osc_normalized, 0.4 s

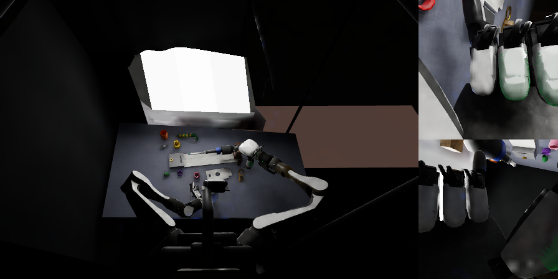R 448 -171 120, -11 56 -82, -86 -47 -21, 91, tips 25 133 71, 28 15 79, 19 75 5, 35 73 -7, 50 72 -24. L 311 44 40, 51 14 -85, 27 -96 0, 49, tips 37 -116 67, 38 -41 71, 19 -76 8, 34 -74 -5, 46 -74 -24. Camera -182 24 1294, 54 -1 -84, 0 -100 1

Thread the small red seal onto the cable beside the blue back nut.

[0.000, 0.000, 0.000, 0.000, 0.000, 0.000, -0.99, 0.000, 0.000, 0.000, 0.000, 0.000, 0.000, 0.000, 0.000, 0.000, 0.000, 0.000, 0.000, 0.000, 0.000, 0.000, 0.009, 0.003, -0.089, -0.001, 0.000, 0.003, 0.02, 0.000, 0.000, 0.000, 0.000, 0.000, 0.000, 0.000, 0.000, 0.000, 0.000, 0.000, 0.000, 0.000, 0.000, 0.000]
